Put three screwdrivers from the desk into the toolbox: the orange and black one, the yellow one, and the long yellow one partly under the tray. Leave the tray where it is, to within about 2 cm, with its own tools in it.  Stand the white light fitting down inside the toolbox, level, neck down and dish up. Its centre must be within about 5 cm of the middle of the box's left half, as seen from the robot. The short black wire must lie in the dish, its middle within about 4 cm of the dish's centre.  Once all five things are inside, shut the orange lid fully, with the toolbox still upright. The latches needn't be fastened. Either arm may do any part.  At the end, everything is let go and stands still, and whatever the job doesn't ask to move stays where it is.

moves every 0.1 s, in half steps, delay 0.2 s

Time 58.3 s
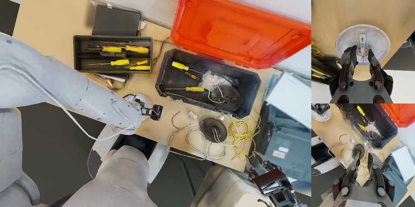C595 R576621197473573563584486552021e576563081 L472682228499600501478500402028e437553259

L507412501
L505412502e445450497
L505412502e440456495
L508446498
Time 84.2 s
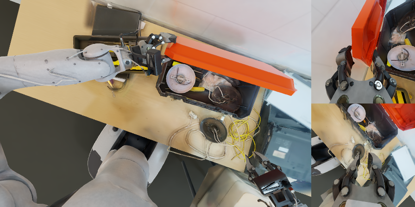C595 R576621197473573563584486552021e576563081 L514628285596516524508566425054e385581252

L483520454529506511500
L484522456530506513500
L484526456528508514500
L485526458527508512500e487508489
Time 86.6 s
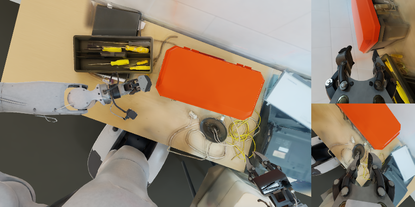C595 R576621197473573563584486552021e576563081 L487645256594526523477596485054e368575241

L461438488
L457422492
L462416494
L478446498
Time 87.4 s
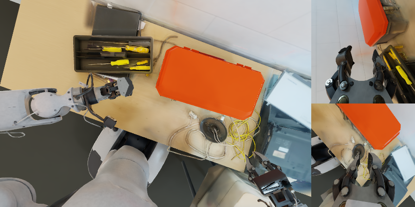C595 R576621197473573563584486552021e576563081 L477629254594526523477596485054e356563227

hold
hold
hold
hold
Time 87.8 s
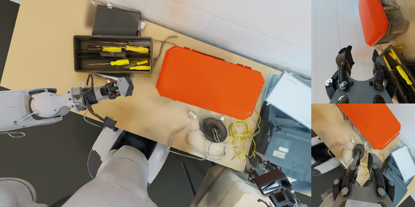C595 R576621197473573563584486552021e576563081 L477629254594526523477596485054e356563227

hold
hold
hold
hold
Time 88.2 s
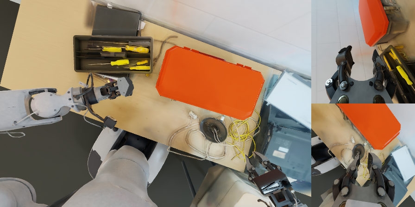C595 R576621197473573563584486552021e576563081 L477629254594526523477596485054e356563227

hold
hold
hold
hold
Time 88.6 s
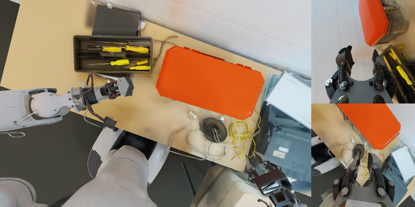C595 R576621197473573563584486552021e576563081 L477629254594526523477596485054e356563227

done
